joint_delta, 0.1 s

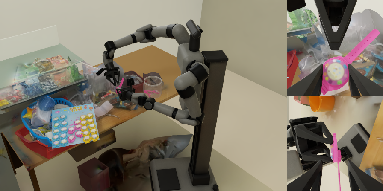R joints -55 49 -50 -83 38 63 -82, 426 -181 265, -29 69 -66, 53 -46 -71, 37. L joints 27 10 -34 -126 -27 6 -29, 404 -141 237, 58 -81 -5, -80 -56 -23, 37. Camera 427 1519 1322, -9 -82 -56, -99 11 0

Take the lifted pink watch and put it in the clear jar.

R500499500499500497501501 L493497500494501499498490
